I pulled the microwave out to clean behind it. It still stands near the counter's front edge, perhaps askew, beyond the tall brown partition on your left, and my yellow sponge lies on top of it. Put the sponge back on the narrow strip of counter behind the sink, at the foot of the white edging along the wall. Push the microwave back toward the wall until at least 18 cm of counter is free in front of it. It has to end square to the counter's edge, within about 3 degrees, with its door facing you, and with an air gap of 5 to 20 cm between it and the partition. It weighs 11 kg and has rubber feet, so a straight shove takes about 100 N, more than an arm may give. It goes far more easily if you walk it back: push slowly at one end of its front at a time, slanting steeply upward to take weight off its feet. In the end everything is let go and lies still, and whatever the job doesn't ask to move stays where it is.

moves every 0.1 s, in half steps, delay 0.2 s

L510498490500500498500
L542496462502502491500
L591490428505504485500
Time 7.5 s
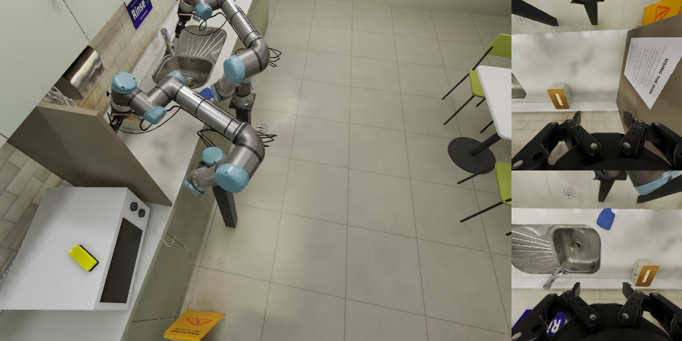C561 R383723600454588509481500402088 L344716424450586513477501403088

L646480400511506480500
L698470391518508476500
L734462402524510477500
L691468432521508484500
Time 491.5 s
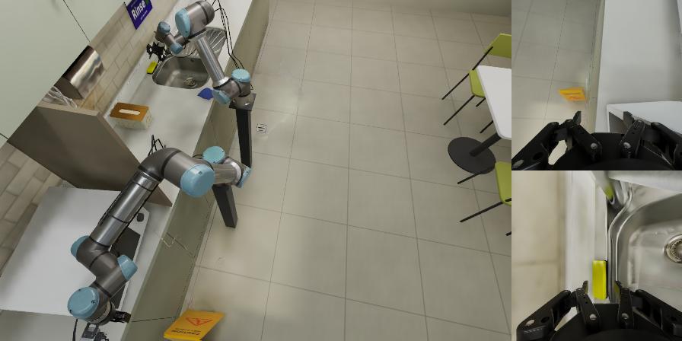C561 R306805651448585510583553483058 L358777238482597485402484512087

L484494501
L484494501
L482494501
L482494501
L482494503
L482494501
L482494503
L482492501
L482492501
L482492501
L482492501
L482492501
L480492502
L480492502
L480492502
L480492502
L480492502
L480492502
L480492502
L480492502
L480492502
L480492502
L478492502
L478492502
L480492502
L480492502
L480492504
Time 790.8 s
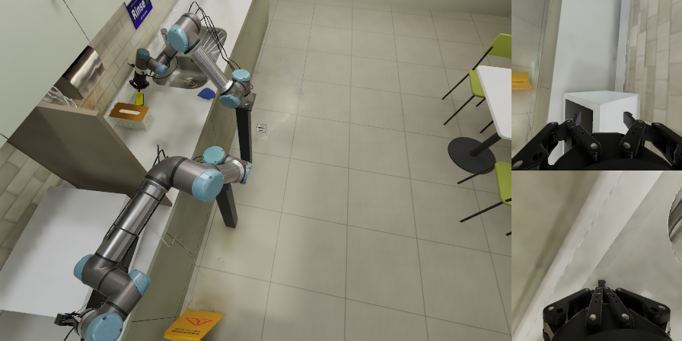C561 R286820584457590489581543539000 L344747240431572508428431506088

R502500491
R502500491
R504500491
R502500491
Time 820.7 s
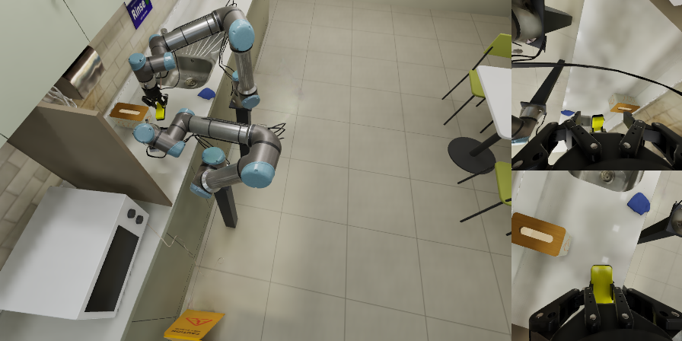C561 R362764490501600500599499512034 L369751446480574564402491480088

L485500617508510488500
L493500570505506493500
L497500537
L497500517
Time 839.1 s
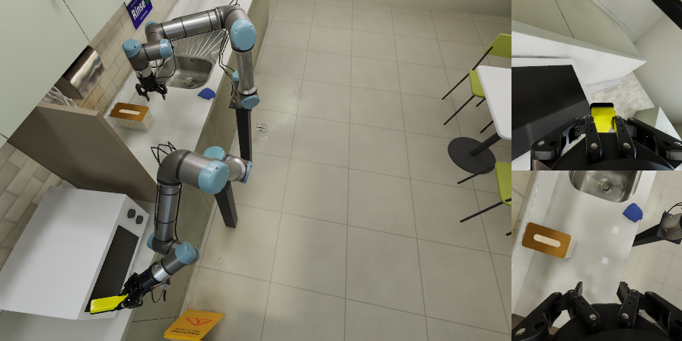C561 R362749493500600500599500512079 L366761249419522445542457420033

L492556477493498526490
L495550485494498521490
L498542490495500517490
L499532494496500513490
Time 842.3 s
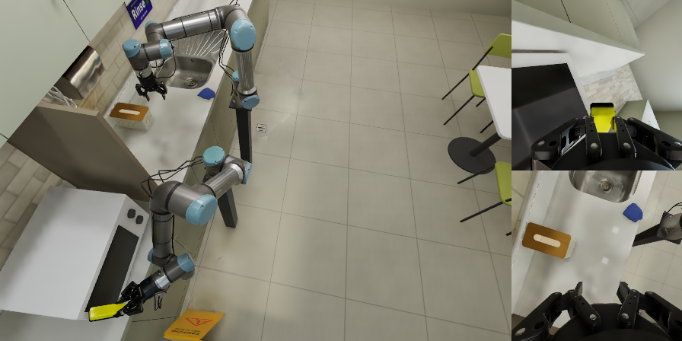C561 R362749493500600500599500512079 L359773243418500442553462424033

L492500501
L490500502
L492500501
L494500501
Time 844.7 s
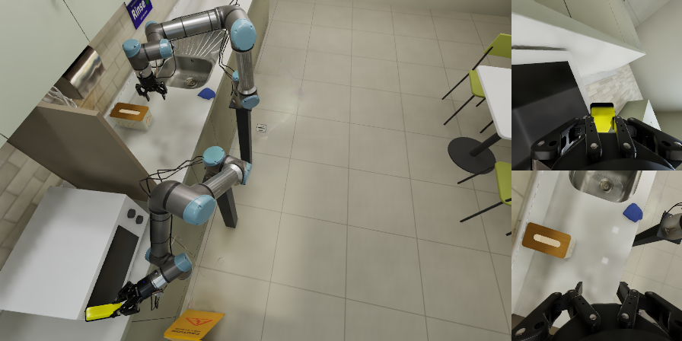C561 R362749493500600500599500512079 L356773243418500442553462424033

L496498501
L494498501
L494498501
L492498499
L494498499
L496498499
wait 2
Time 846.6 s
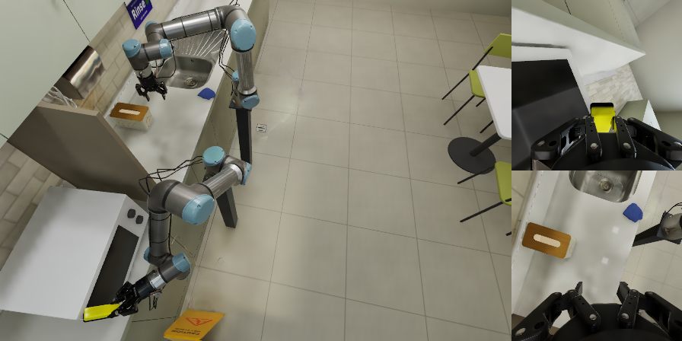C561 R362749493500600500599500512079 L354772243419500442554462425033

L494496503
L494496503
L494496503
L494496503
L494496503
L494496503
L494496503
L494496503
L494496503
L494498503
L494496503
L492496503
L492496503
L491494504
L488494502
L488494502
L491494504
L491494504
L493494505
L493494505
L493494505
L493494505
L492494503
L492494503
L492496503
L492496503
L493496505
L493496505
L493496505
L495496505
L493494505
L491494504
L491494504
L489494504
L489492504
L489492504
L489492504
L489492506
L491492506
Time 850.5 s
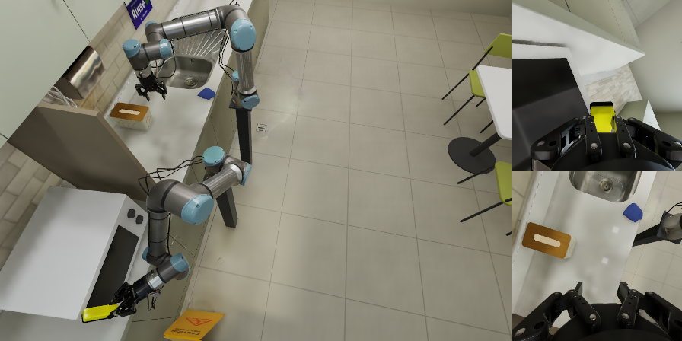C561 R362749493500600500599500512079 L353772242419501441554462425034

L491494506
L491494506
L491494506
L491494506
L491494506
L491494506
L491494506
L491494506
L491494506
L489494506
L487492506
L487492506
L487492506
L485490507
L485490507
L487492506
L487492506
L487492506
L487492506
L489492508
L489494508
L489494508
L489494508
L489494508
L489494508
L489494508
L489494508
L487492508
L485492507
L485492507
L485490507
L483490507
L483490507
L483490509
L485490509
L485490509
L485490509
L485492509
L485492509
L485492509
L485492509
L485492509
L485492509
L485492509
L485492509
L483490509
L483490509
L483490509
L481490508
L479488508
L479488508
L479490508
L481490510
L481490510
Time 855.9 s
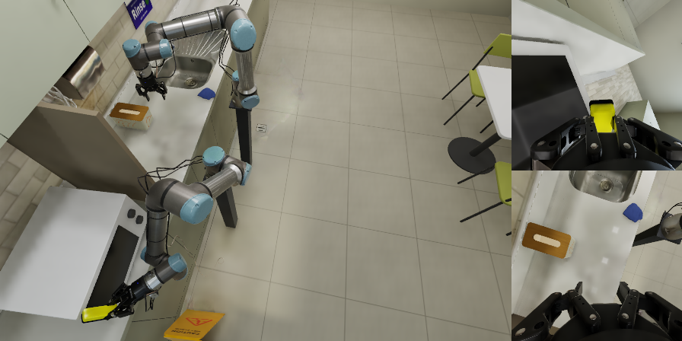C561 R362749493500600500599500512079 L351771241419501441555462425034

L483492509
L483492509
L483492509
L483492509
L483492509
L483492509
L483492509
L483492509
L484492511
L481492510
L481490510
L481490510
L479490510
L477490510
L477490510
L477490510
L479490510
L479490510
L479490510
L479490510
L479490510
L479492510
L479492510
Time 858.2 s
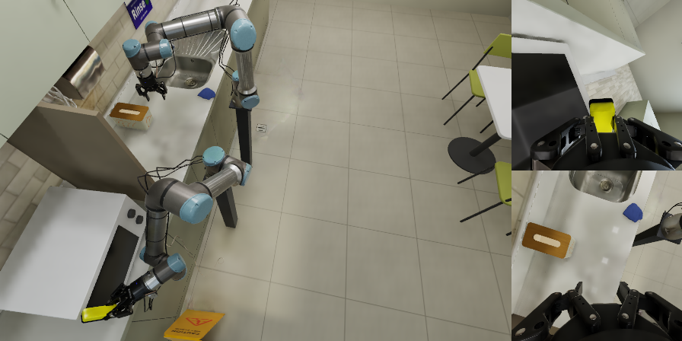C561 R362749493500600500599500512079 L351770241419501441554463425034

L482492511
L482492511
L482492511
L482492511
L482492511
L482492511
L484492511
L484492511
L482492511
L479490510
L479490510
L477490510
L476488511
L477490510
L477490510
L480490512
L480492512
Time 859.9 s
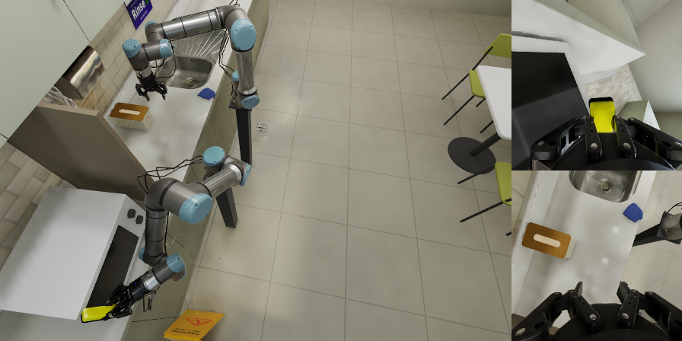C561 R362749493500600500599500512079 L350770241419501441555463425034

L480492512
L482492511
L482492511
L482492511
L482492511
L482492511
L482492511
L482492511
L482492511
L480492512
L478492512
L478492512
L478490512
L476490513
L476490513
L476490513
L476490513
L476490513
L476492513
L476492513
L478492512
L478492512
L480492512
L480492512
L480492512
L480494512
L480494512
L480494512
L480494512
L480494514
L480494514
L478490512
L478486512
L476484513
L476482511
L476480511
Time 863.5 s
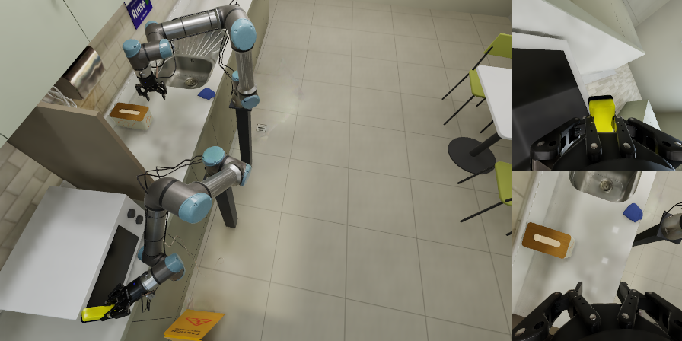C561 R362749493500600500599500512079 L349769241419501441555462425034

L476480511
L474478511
L474478511
L476480511
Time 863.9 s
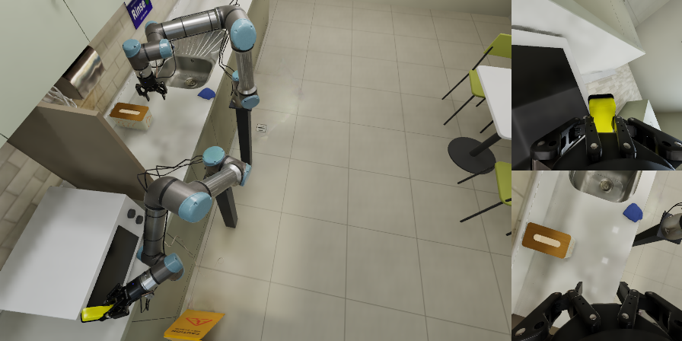C561 R362749493500600500599500512079 L348768240419501441555463425034

L477484510
L477486510
L479488510
L479490510
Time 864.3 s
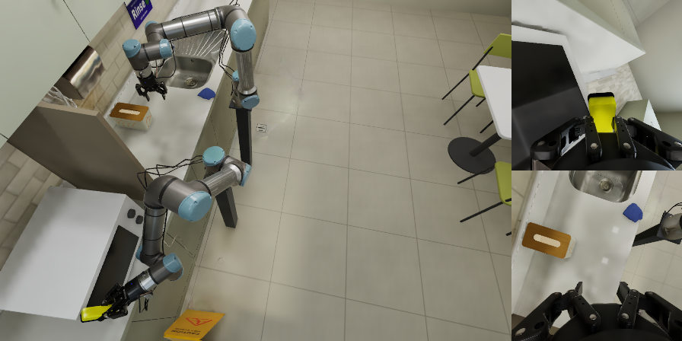C561 R362749493500600500599500512079 L348766240419501441555463425034

L482490511
L482492511
L482492511
L482492511
L482492511
L482492511
L482492511
L482492511
L482492511
L482492511
L484492511
L488492510
L491492508
L493492507
L495492507
L496490509496506503490
L496486511496506503490
L496486513497506505490
L496486513495506505490
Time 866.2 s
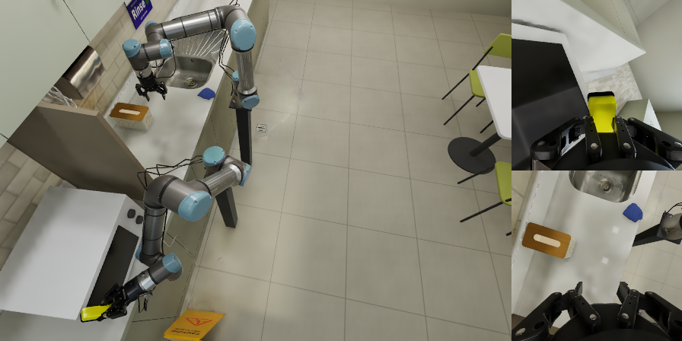C561 R362749493500600500599500512079 L347766241419500441554462425034

L496486513495506505490
L498488513495506505490
L498490513495508507490
L498492511495508507490
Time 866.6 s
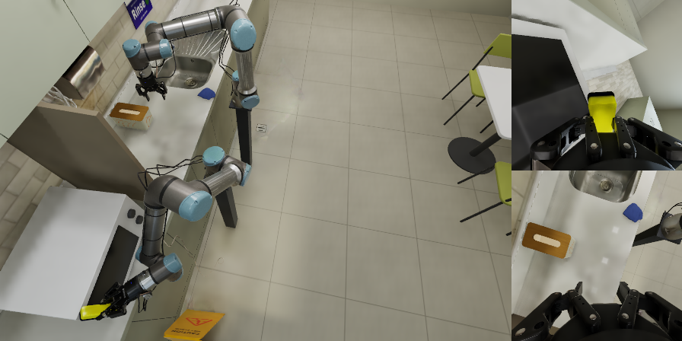C561 R362749493500600500599500512079 L347763242418498443554462425034

L498492511495508507490
L498492509495508507490
L497496507497506505490
L499500504
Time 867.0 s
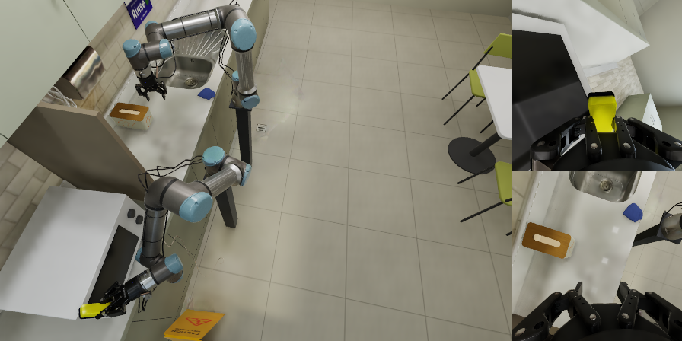C561 R362749493500600500599500512079 L347762243417494445553462424034

hold
L502504500
L502506500
L502506500
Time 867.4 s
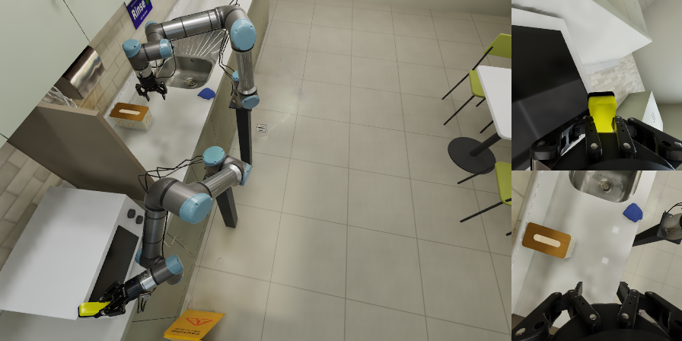C561 R362749493500600500599500512079 L347761244416492447552462423034

L502504500
hold
hold
hold
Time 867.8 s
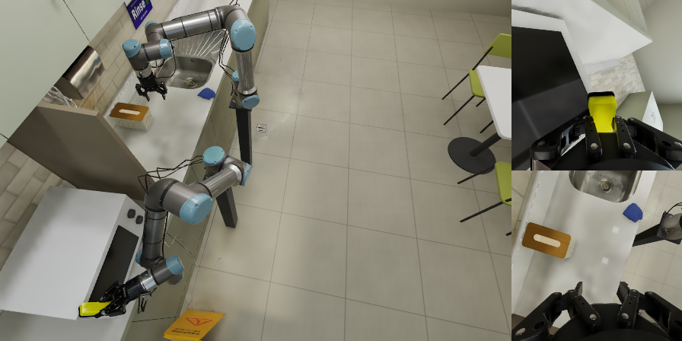C561 R362749493500600500599500512079 L347761243415492447552462423034

hold
L510500498
L522500498
L534500496
L542500496
L538500497505500495490
L533502500513500492490
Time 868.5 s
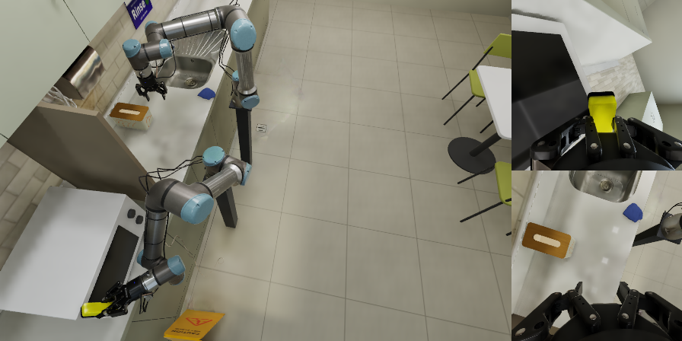C561 R362749493500600500599500512079 L349762243415492447551462423034

L523502502521498484490
L515504503530498476490
L507508507535498471490
L505510507539498468490
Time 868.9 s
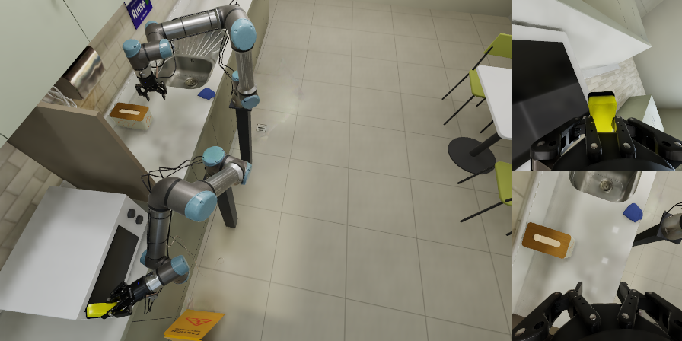C561 R362749493500600500599500512079 L353763243415498447550464421034

L504510509541496468490
L502510510541496468490
L500510512543496468490
L500512512543498466490
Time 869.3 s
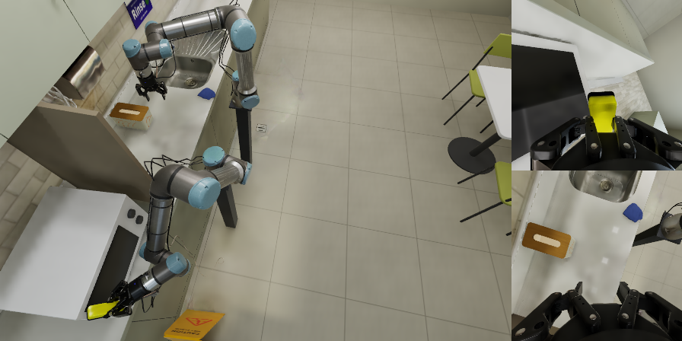C561 R362749493500600500599500512079 L354764243417517447547471417034

L500512512543498466490
L502512512543498466490
L502510512543498466490
L502508512541498468490
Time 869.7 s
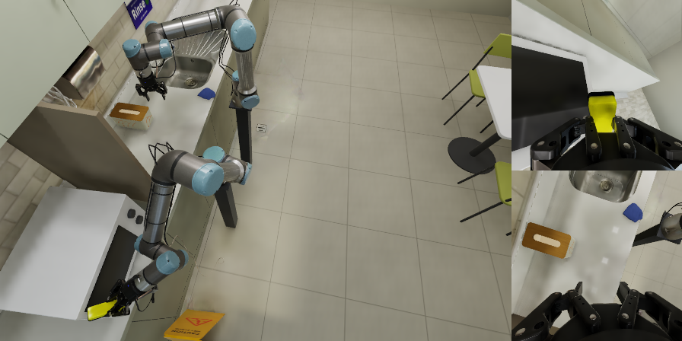C561 R362749493500600500599500512079 L354766244422538451545480413034

L502506512541498468490
L500506512541498468490
L498506511539498468490
L496504511537498469490
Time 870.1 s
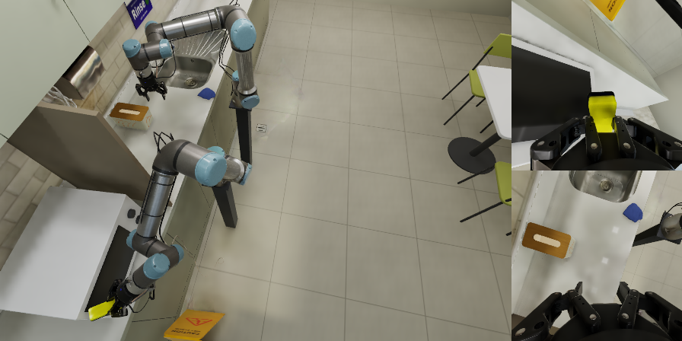C561 R362749493500600500599500512079 L354768245429557459544490411034

L492502510528498477490
L489498506518498485490
L485496505509500492490
L484494503
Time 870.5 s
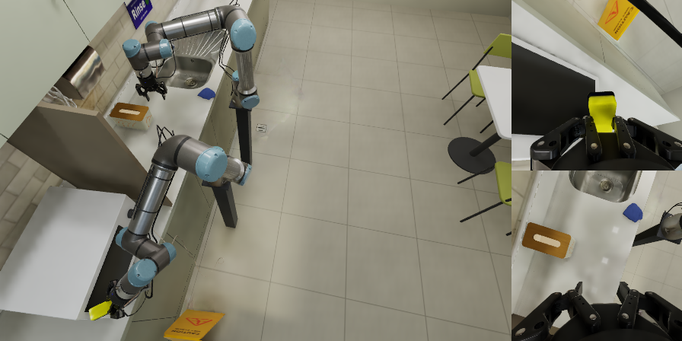C561 R362749493500600500599500512079 L354770247437571468544499410034

L484492503
L484494503
L488494500
L488496500
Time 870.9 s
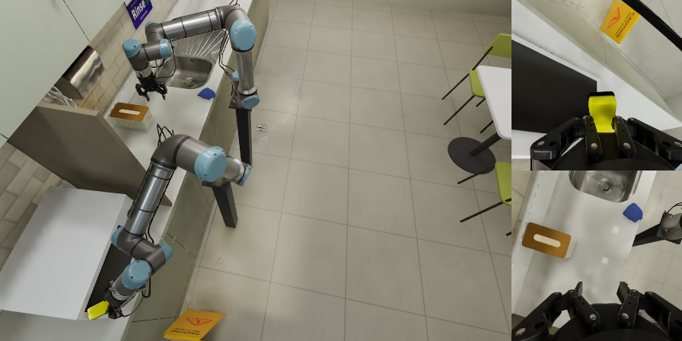C561 R362749493500600500599500512079 L352770247439573470544500410034

L490496500
L490498500
L490498500
L490498500
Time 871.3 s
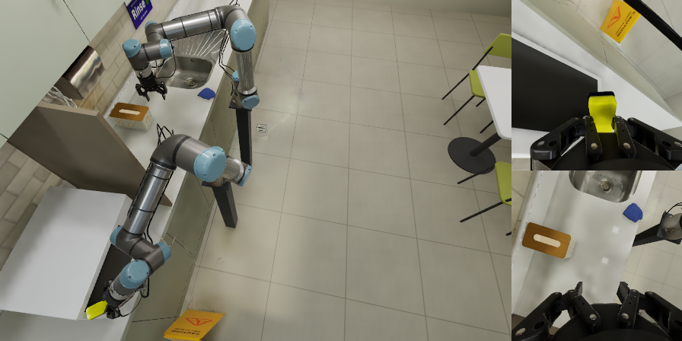C561 R362749493500600500599500512079 L351769247438573470544500410034

L489498498
L490498500
L488496500
L486496501
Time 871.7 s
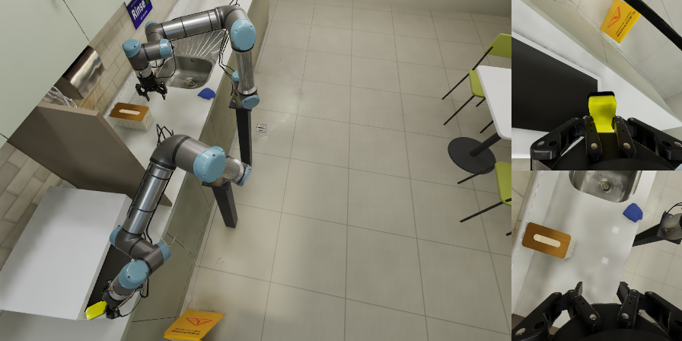C561 R362749493500600500599500512079 L351769247439573470544500410034

L484496501
L482496501
L480496504
L480496504
L480496504
L482496503
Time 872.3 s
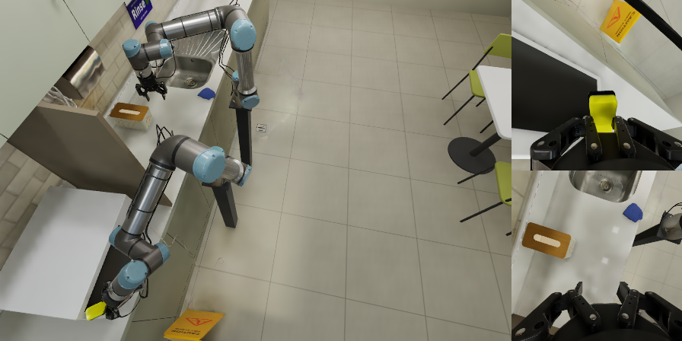C561 R362749493500600500599500512079 L350770246439573470544500410034

L483494505
L483494505
L485494505
L485494505
L485494505
L485494505
L485494505
L485494505
L485494505
L485494505
L485494505
L485494505
L485494505496502509490
L485494505491502518490
L485492505487502527490
L487494504484502533490
L487494504483502538490
L489492504483502538490
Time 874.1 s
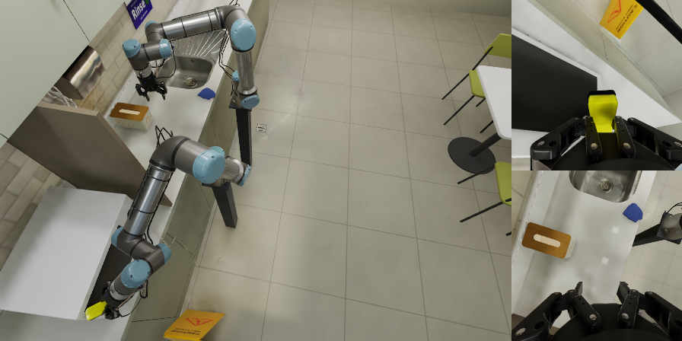C561 R362749493500600500599500512079 L349769246435569467545500411034

L489492506483502538490
L489492506483502538490
L491492508485502529490
L491494508489502520490
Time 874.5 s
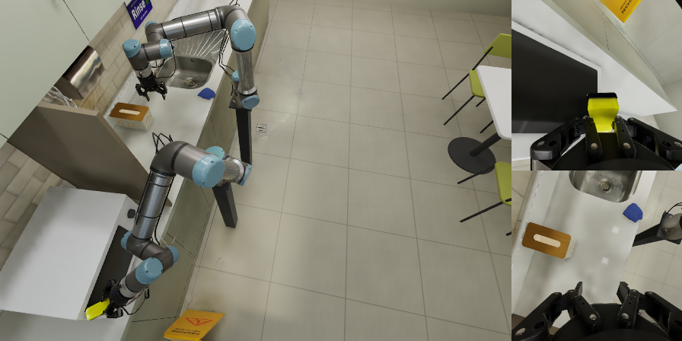C561 R362749493500600500599500512079 L349769246427558463545500411034

L493494507494502513490
L493494507497502507490
L493496505
L493496505
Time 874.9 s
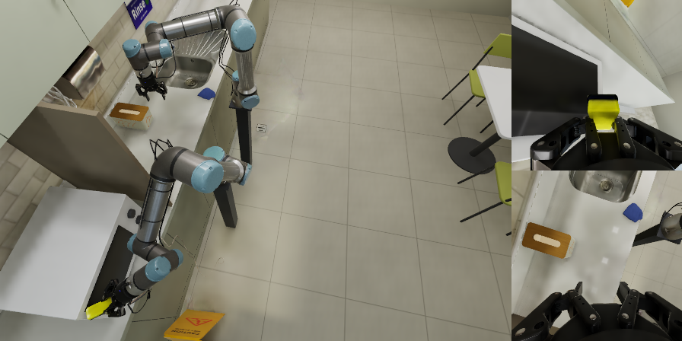C561 R362749493500600500599500512079 L349769246421547460545500411034

L493496505
L493496505
L493496505
L493496505
L493496505
L493496505
L493496505
L505496503
L517496503
L517496503
L526496499
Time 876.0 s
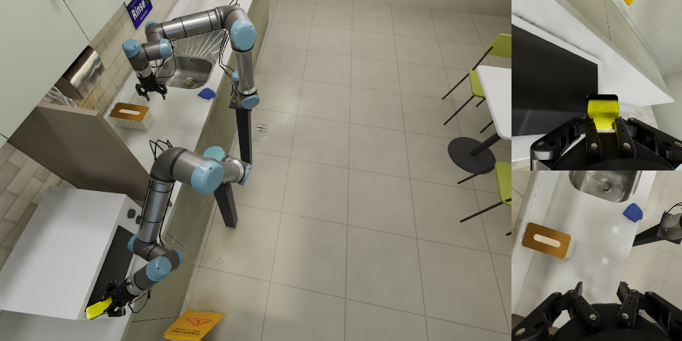C561 R362749493500600500599500512079 L349769246421546460545500411034

L532492498500502500490
L526480499501506496490
L518470501501510494490
L510458500502512491490
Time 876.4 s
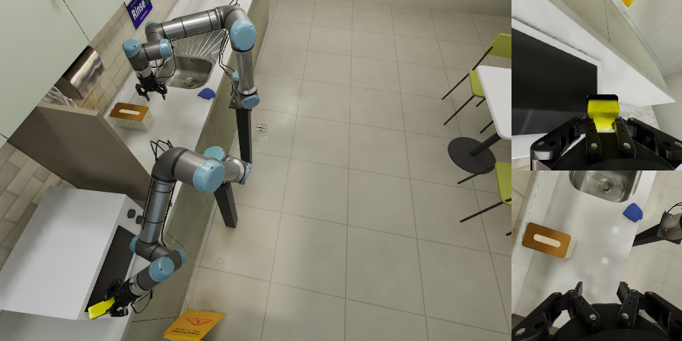C561 R362749493500600500599500512079 L351769246420546461544500410034

L506450499502514489490
L502458500502512491490
L502456500502512491490
L500454502502512491490
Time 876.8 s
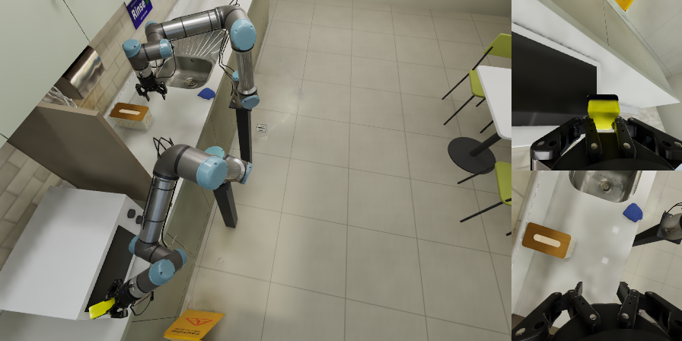C561 R362749493500600500599500512079 L353765246420549465540500408034

L500450502502514489490
L500446502502516489490
L500456500502512491490
L500456500502512491490
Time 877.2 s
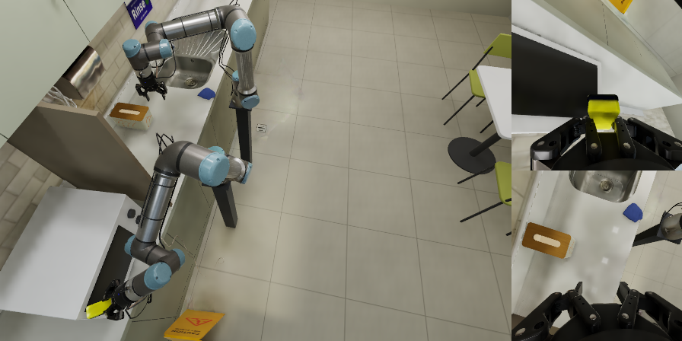C561 R362749493500600500599500512079 L353761246421553470535500406034

L500454502502512491490
L500462502501510492490
L500458502502512491490
L500456502502512491490
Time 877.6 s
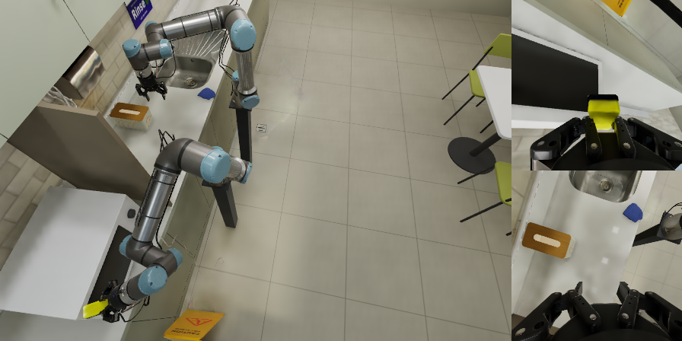C561 R362749493500600500599500512079 L353757246421556475530500405034

L500464502501510494490
L500460502502510491490
L500456502502512491490
L489464506501510494490
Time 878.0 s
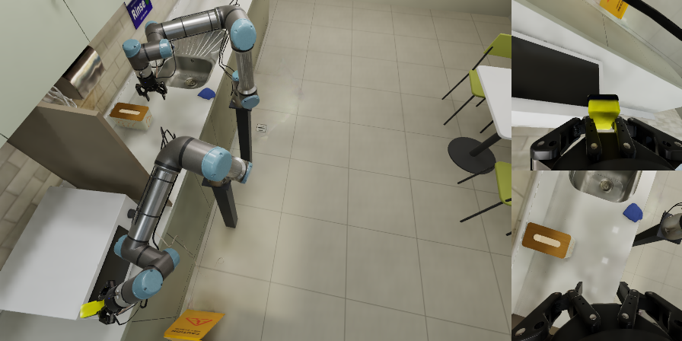C561 R362749493500600500599500512079 L353753247422559479526500403034

L480472512501508496490
L469482518
L461488521
L469492518
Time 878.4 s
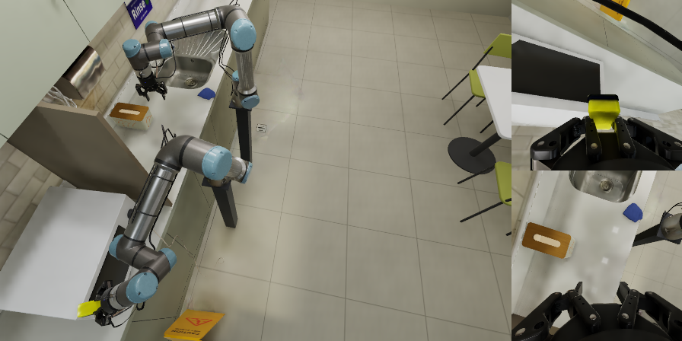C561 R362749493500600500599500512079 L352749247423562484522501402034

L467494518
L465496521
L461498521
L460498524
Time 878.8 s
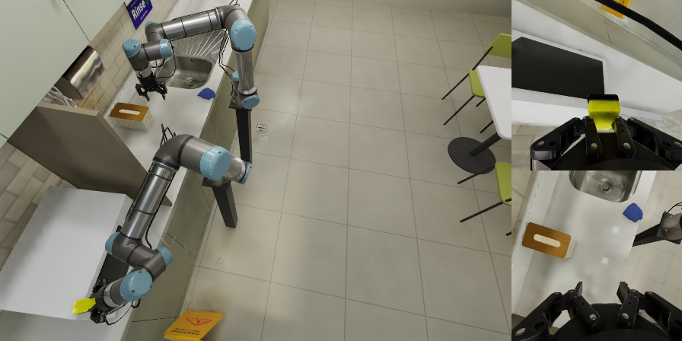C561 R362749493500600500599500512079 L348748249424563484521501402034

L469498518
L467498520
L467496520
L472496515
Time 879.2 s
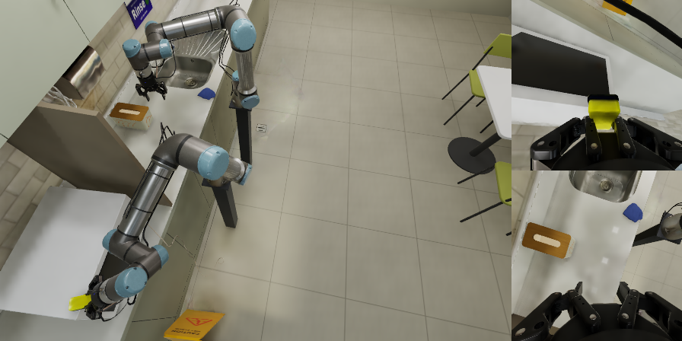C561 R362749493500600500599500512079 L344749251424563485521501402034

L471496518
L472496515
L472496515
L472498515
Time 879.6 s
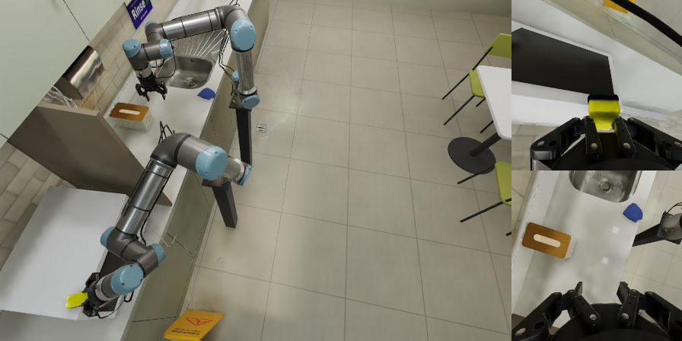C561 R362749493500600500599500512079 L340749254424563485521501402034

L474498515
L476498515
L478496514
L480496514
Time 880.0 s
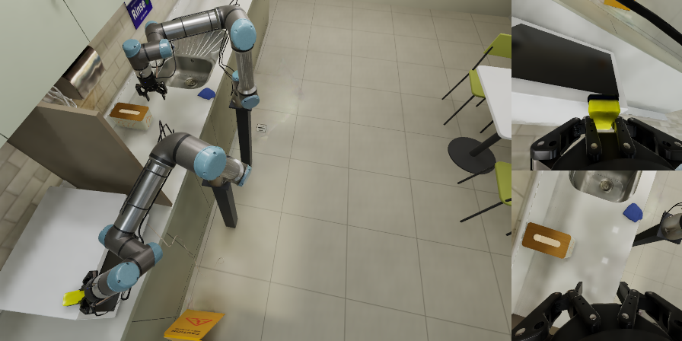C561 R362749493500600500599500512079 L337749255424563485521501402034

L480496512
L482496511
L483496509
L485496509
